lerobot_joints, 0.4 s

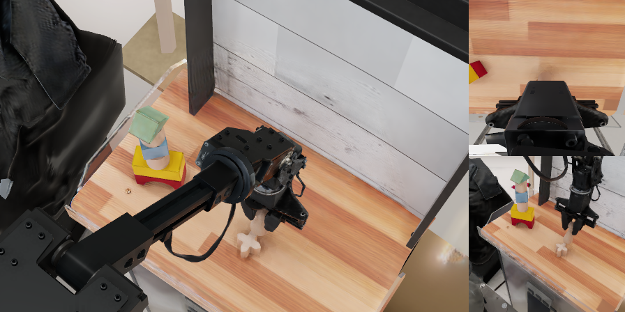R joints -5 7 28 2 57 -8, 280 -37 88, -2 0 -100, 0 -100 0, 19. Camera 13 -169 869, 36 23 -90, 54 -84 0
{"j1.pos": -5.3, "j2.pos": 7.0, "j3.pos": 27.7, "j4.pos": 1.6, "j5.pos": 57.2, "j6.pos": -7.7, "grip.pos": 34}

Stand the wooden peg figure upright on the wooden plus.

{"j1.pos": -4.8, "j2.pos": 2.3, "j3.pos": 34.0, "j4.pos": 2.0, "j5.pos": 54.7, "j6.pos": -8.2, "grip.pos": 22}
